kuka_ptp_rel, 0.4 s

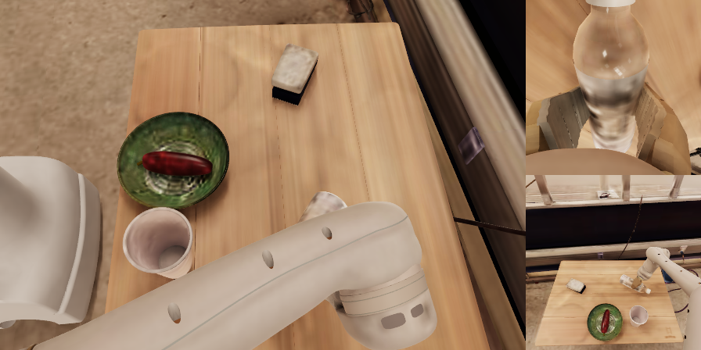R joints -19 63 52 50 -26 80 -221, 614 -183 68, 2 35 -94, -80 56 19, 66. Camera 535 -360 685, 4 45 -89, 100 -8 0

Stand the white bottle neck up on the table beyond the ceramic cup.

PTP_REL {A1 3.55, A2 6.65, A3 -4.83, A4 -16.76, A5 16.21, A6 17.39, A7 24.85}
GRIP(24.5)
